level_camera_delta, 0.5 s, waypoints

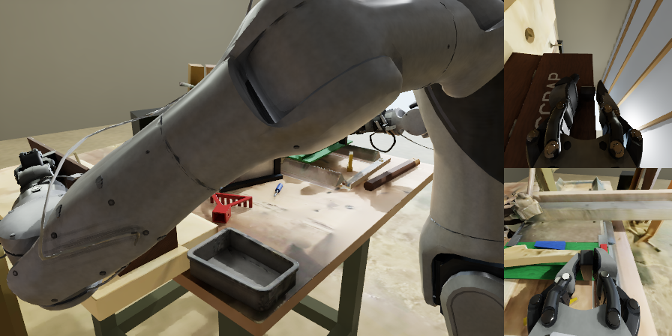R 296 321 1174, -73 25 63, 65 0 76, 20. L -331 209 536, -53 -5 85, -11 -99 -13, 25. Camera 427, 0 37 93, 100 0 0

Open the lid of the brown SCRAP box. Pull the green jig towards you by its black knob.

R500500500500500500480 L501503500500500500525
